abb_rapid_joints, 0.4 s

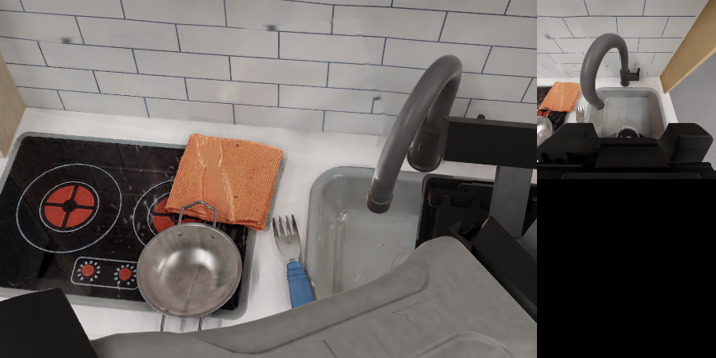R joints -51 105 73 -22 -34 -39, 330 -290 84, 74 -2 -68, -2 -100 0, 40. Camera 74 -158 586, 55 5 -83, 10 -100 0
MoveAbsJ [-50.7,105.4,72.7,-22.2,-33.9,-38.7], vmax, fine, tool0;
g_MoveTo 40.0;

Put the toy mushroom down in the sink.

MoveAbsJ [-50.0,119.1,84.7,-21.5,-34.3,-38.8], vmax, fine, tool0;
g_MoveTo 0.0;
